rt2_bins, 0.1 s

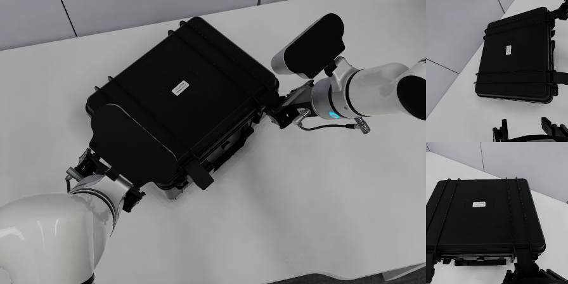R 449 -138 149, 44 28 -85, 55 -83 1, 22. L 360 129 205, 54 -3 -84, -65 -64 -40, 60. Camera 106 38 824, 41 -8 -91, -19 -98 0

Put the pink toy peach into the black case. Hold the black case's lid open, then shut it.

0 128 128 127 128 128 128 209 128 128 128 128 128 128 0
